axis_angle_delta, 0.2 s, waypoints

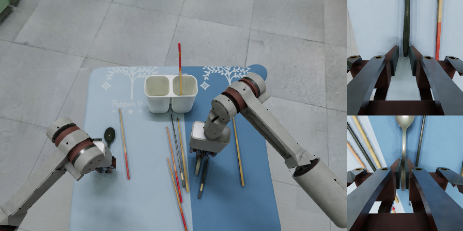R 541 41 30, -1 0 -100, -22 -98 0, 6. L 509 321 18, -1 1 -100, 0 -100 -1, 19. Camera 370 145 718, 40 -4 -92, -4 -100 3

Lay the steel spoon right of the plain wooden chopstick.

right position: 0.4 -1.8 2.8; rotation: 0.40 -0.22 0.89 1.7; gripper: 0.0
left position: 0.4 -0.6 2.6; rotation: -0.04 -0.34 0.94 1.5; gripper: 2.0
